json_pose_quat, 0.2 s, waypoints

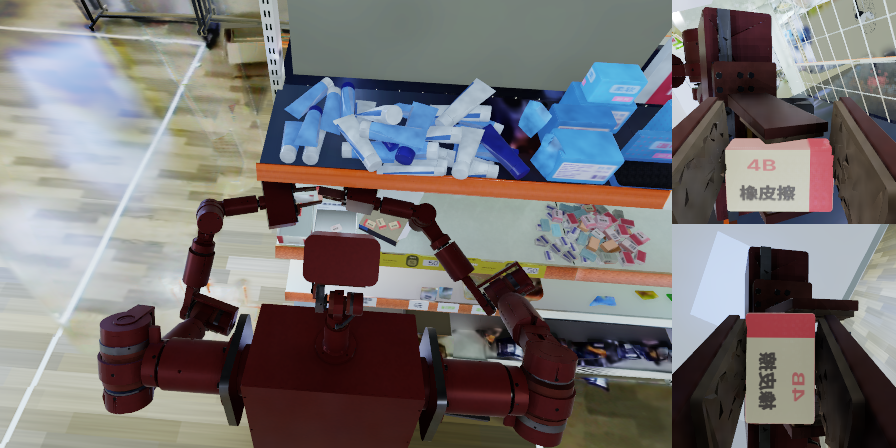R 496 62 186, 13 99 6, 41 0 -91, 21. L 495 84 172, 32 -94 -10, 88 26 39, 32. Camera -167 -1 1029, 55 2 -83, 7 -100 2
{"right": {"position": [0.496, 0.062, 0.186], "rotation": [0.699, -0.680, -0.097, -0.198], "gripper": 0.021}, "left": {"position": [0.495, 0.084, 0.172], "rotation": [0.614, 0.542, 0.504, -0.274], "gripper": 0.032}}

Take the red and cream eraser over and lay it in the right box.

{"right": {"gripper": 0.012}, "left": {"rotation": [0.614, 0.542, 0.504, -0.273], "gripper": 0.029}}
